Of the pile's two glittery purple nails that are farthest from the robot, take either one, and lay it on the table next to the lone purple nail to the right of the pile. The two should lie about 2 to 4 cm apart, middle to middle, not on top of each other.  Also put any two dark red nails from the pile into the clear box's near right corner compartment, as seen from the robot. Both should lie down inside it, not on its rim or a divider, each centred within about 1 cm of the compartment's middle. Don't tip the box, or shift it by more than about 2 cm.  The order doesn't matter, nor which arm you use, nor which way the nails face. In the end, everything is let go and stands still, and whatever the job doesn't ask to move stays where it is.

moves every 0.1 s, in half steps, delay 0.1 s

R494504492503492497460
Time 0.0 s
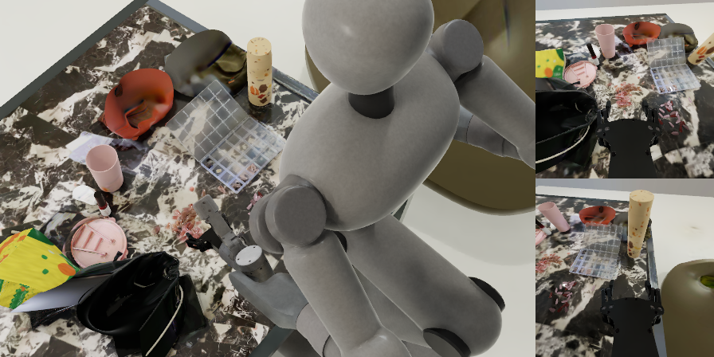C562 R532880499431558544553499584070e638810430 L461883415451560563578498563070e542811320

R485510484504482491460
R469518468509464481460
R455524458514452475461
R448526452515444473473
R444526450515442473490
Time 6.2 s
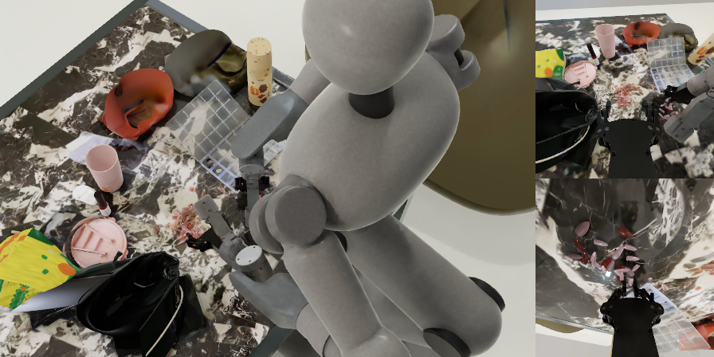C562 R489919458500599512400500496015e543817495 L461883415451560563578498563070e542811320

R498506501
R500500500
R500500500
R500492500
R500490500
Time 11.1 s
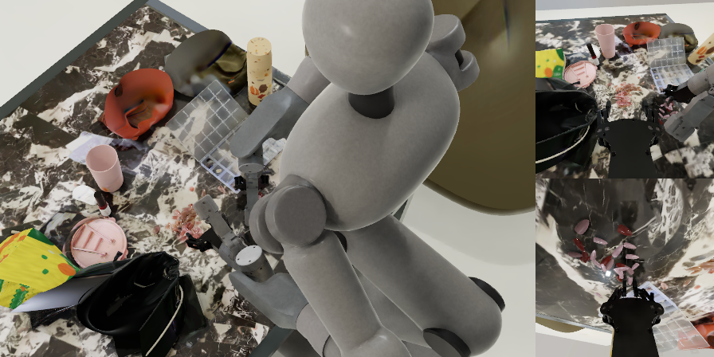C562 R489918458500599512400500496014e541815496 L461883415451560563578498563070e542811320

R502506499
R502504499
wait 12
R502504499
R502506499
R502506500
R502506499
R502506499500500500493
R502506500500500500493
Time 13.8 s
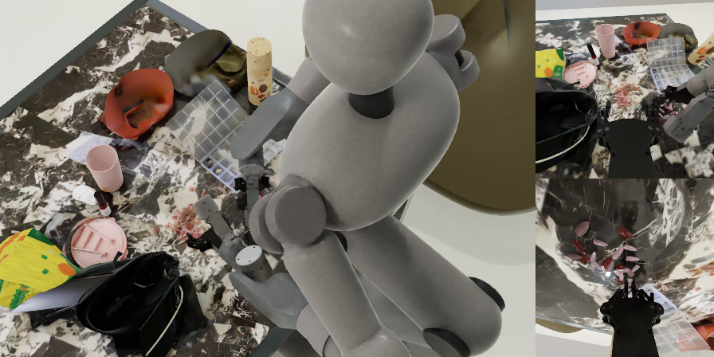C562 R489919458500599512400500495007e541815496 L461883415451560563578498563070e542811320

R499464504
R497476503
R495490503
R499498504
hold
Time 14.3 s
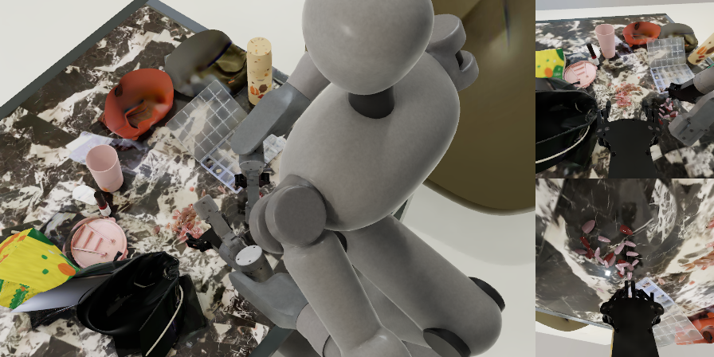C562 R489914458500599512400500495006e541813498 L461883415451560563578498563070e542811320

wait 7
R500508498500502500509
R499518496500502502509
R499522494500502502507
R501520494
R501514496
R501510496
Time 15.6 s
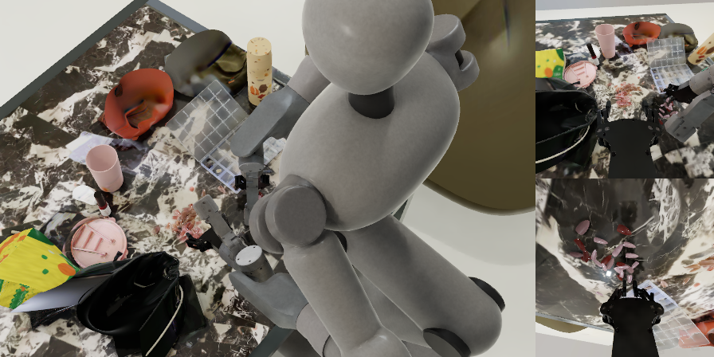C562 R489918458500599512400500497014e542815496 L461883415451560563578498563070e542811320

R499510496
R499510496
R501506496
R501502496
hold
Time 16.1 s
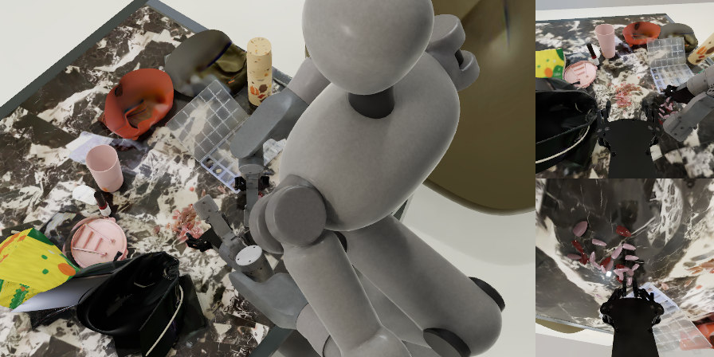C562 R489919458499599512400500497014e542816496 L461883415451560563578498563070e542811320

hold
hold
hold
hold
hold
hold
R502502499
R502504500
R502504500500500500495
R502504499500500500495
R502504499
R502502500
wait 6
R501498502
R501494502
R501488502
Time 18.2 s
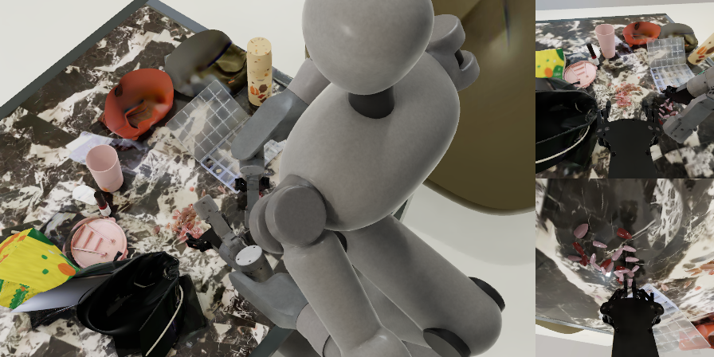C562 R489919457499599512400499497010e542816496 L461883415451560563578498563070e542811320

R499482506
R496474507
R497468505
R497478505
R497490505
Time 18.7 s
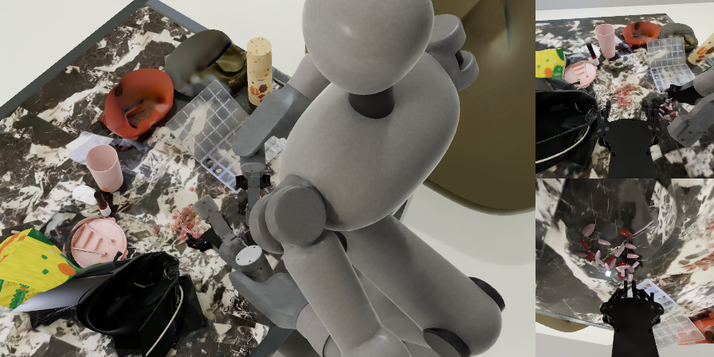C562 R490915457499599512400499496010e541814497 L461883415451560563578498563070e542811320

R497496505
R497496505
R497496505
R497496505
R497496505
R497496505
R499498504
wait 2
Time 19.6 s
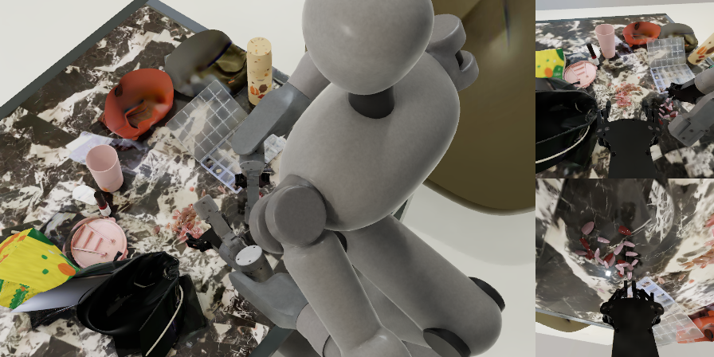C562 R489914458499599512400499497010e541813498 L461883415451560563578498563070e542811320

hold
R498508500500502498506
R498516500500502498506
R501518496
R501516496
R501514496
R501510496
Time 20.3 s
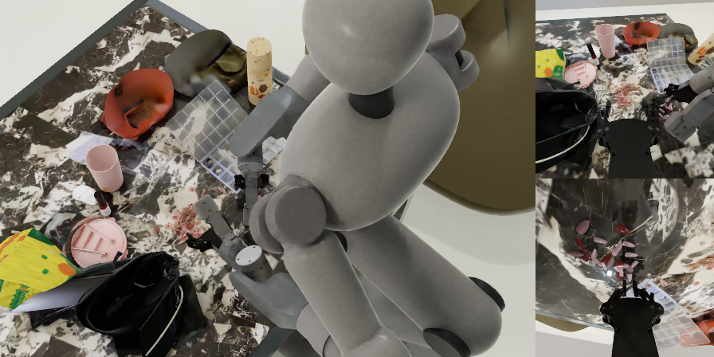C562 R489917458500599513400500498015e541814496 L461883415451560563578498563070e542811320

R501510496
R500510498
R501510496
R501508496
R501508496
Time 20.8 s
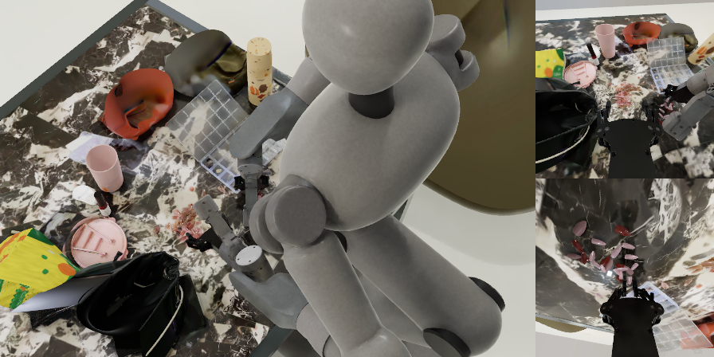C562 R489919458500599513400500498015e541815495 L461883415451560563578498563070e542811320

R500508498
R500506498
R502506499
R502506499500500502493
R503506497500500502493
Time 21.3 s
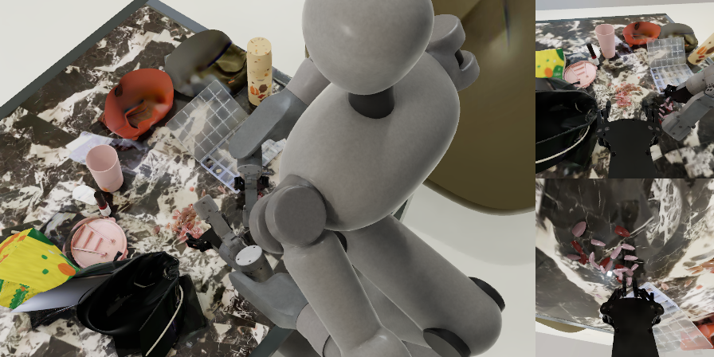C562 R489919458500599513400500498013e541816495 L461883415451560563578498563070e542811320

R503504497
hold
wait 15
R502494500
R502486500
R500472502
